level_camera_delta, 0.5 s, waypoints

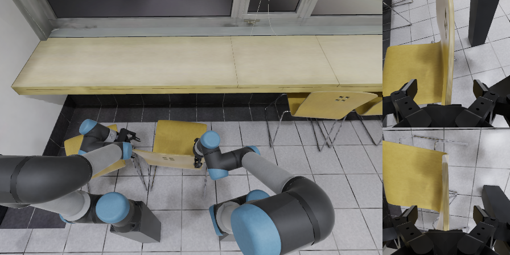R 15 996 465, -21 96 19, 1 20 -98, 85. L -303 1001 509, 60 80 2, -19 17 -97, 85. Camera 1090, 0 84 54, 100 1 0

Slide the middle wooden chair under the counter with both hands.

R497519503500500500499 L512518497502504500500
